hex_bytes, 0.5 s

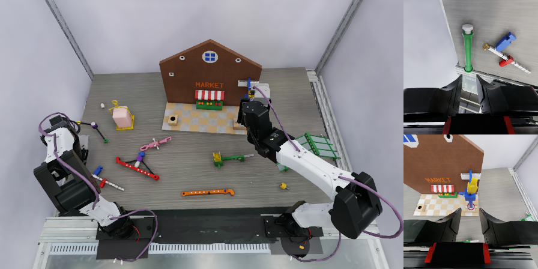R 161 743 534, 7 31 95, 100 2 -8, 46. L -498 881 329, -29 95 -14, 95 30 2, 33. Camera 966, -2 87 50, 100 2 0

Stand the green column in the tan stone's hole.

8068027FE8008008007618117F88C27F48028059A4
